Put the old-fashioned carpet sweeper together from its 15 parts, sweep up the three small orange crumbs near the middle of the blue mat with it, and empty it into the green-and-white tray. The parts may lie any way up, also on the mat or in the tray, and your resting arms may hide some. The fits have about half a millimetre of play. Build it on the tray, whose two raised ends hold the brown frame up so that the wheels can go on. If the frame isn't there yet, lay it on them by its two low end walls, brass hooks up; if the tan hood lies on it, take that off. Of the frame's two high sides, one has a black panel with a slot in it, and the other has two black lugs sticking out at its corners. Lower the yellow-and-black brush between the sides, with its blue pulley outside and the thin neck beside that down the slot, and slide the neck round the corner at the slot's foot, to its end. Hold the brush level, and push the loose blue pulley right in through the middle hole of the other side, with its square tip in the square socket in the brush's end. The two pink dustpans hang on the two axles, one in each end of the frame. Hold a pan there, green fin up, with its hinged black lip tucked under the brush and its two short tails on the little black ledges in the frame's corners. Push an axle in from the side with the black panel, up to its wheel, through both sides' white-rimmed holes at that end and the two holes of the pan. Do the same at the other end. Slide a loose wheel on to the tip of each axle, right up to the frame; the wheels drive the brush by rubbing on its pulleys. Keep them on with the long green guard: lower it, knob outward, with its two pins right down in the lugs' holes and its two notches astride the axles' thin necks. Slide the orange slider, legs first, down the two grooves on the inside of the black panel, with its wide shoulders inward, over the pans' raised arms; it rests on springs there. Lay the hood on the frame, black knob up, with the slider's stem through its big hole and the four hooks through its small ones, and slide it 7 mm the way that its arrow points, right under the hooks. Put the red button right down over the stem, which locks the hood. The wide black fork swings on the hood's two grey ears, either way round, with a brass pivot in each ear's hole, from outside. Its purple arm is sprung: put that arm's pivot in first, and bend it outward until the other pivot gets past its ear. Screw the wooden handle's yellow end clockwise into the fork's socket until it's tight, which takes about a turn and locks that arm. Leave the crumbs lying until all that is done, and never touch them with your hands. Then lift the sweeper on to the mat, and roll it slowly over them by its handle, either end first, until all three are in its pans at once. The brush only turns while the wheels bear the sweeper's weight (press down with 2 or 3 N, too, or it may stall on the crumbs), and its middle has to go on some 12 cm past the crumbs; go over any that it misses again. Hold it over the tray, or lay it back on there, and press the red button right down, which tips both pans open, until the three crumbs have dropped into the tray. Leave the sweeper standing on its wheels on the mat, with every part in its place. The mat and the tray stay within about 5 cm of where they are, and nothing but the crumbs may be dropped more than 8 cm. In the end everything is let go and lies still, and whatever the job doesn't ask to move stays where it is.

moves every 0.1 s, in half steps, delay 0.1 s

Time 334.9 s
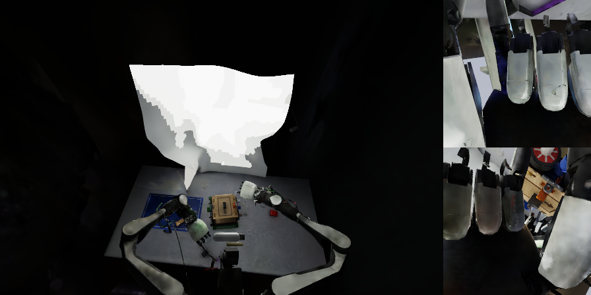C551 R548767376490599490581502442045 L468788327458584465573508432025

R542510505496522501500
R549510504497524500500
R557514503496532501500
R571520501493538501500
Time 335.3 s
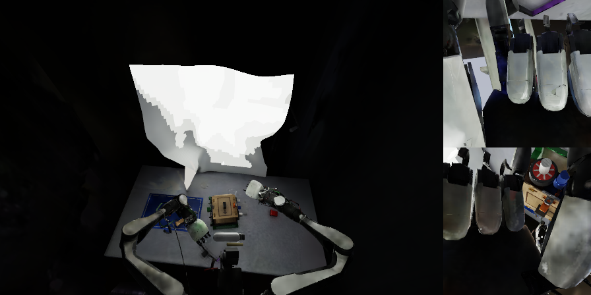C551 R556769377487598488571501429045 L468788327458584465573508432025

R577520498494540500500
R574520495497540500500
R568520492497538500500
R563520489500538503500
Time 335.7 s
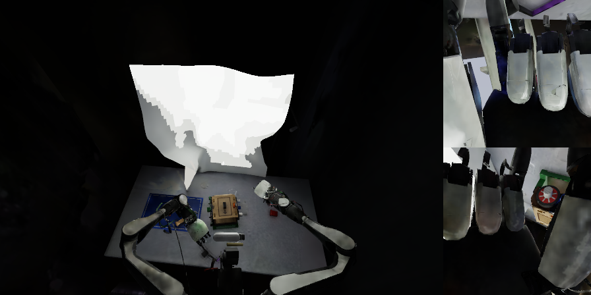C551 R571774376483598486546496411045 L468788327458584465573508432025

R561522487503538503500
R559522484501538501500
R553524481500538503500
R541524479501538504500
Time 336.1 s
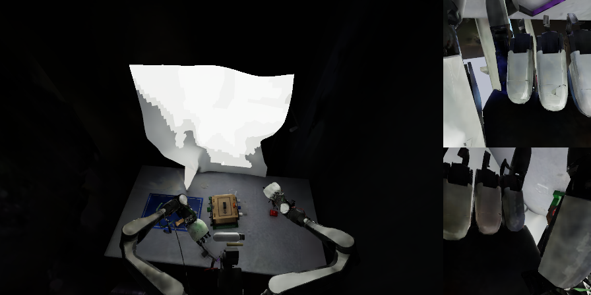C551 R582778374478597491524497403045 L468788327458584465573508432025

R534526475501536504500
R520530471501536507500
R511530471501536507500
R501520480501522504500
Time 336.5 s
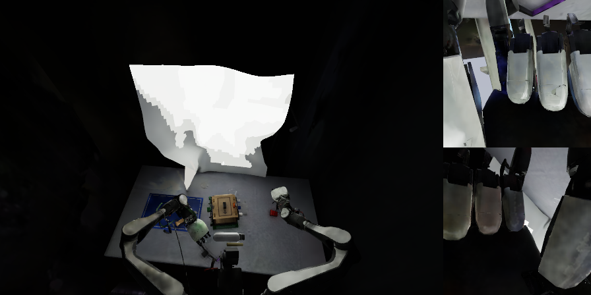C551 R591783369473596501494499400045 L468788327458584465573508432025

R482518484500512506500
R474518486501510507500
R474518486501508507500
R475516487498506507500
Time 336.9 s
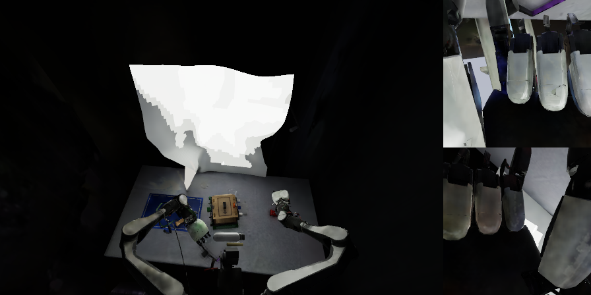C551 R589786367470595504487500401045 L468788327458584465573508432025

R481514488498506504500
R481510491500506506500
R481510491500506506500
R482512489500506506500
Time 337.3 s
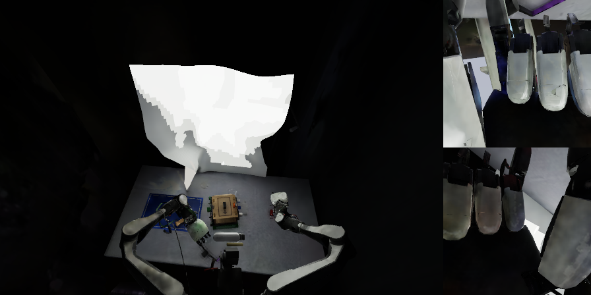C551 R586788366468594505482499402045 L468788327458584465573508432025

R483510491
R488506492
R492504497
R493502498
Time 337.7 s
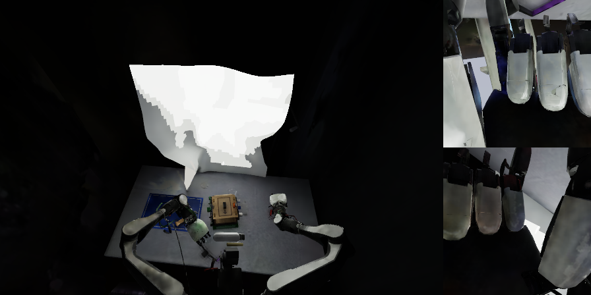C551 R584789364466594506480499402045 L468788327458584465573508432025

R494502497
R493500498
R496500498
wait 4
R501516501500500500496
R503530503
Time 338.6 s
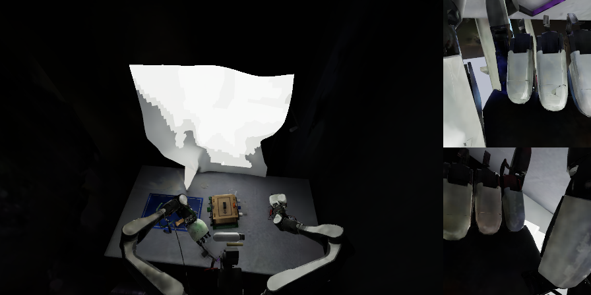C551 R584790364465594506480499402045 L468788327458584465573508432025

R503536500
R506530503
R506524503
R506518503
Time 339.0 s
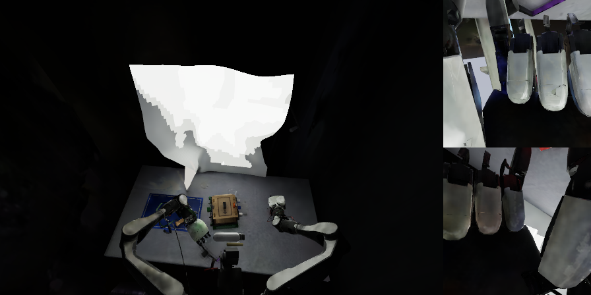C551 R583796364465593505480498402045 L468788327458584465573508432025

R506516500
R504516502
R504516502
R503516500
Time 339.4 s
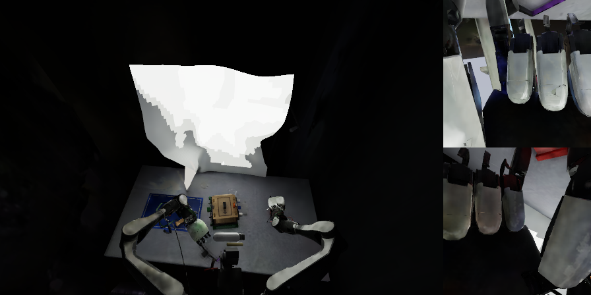C551 R584799364465594505480498402045 L468788327458584465573508432025

R503510500501500499460
R503504500500500500460
R504502499500500500470
R506502500499500499477
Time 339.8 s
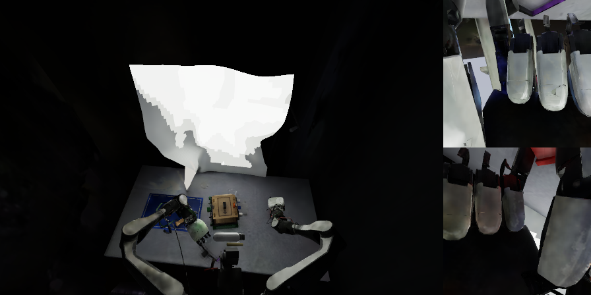C551 R584800364465593506480499402028 L468788327458584465573508432025

R504502499499500499477
R503500500500500500477
hold
hold
